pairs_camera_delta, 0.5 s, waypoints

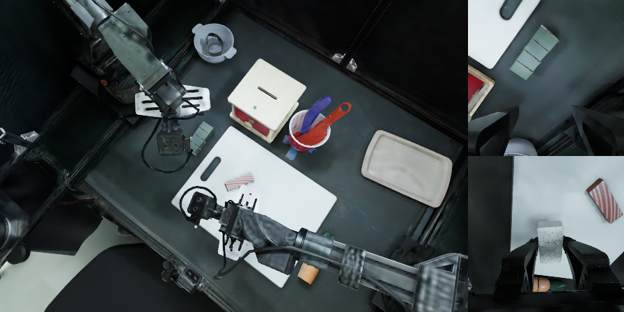R 22 163 624, 3 24 97, 35 -91 22, 36. L -122 -108 613, 1 9 100, -100 7 0, 59. Camera 703, -2 -24 -97

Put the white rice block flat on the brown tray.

R: position x=+186 y=-70 z=-28 rotation rx=+0.7 ry=+6.8 rz=+29.6 grip=-36 | L: position x=+0 y=+0 z=+0 grip=+1
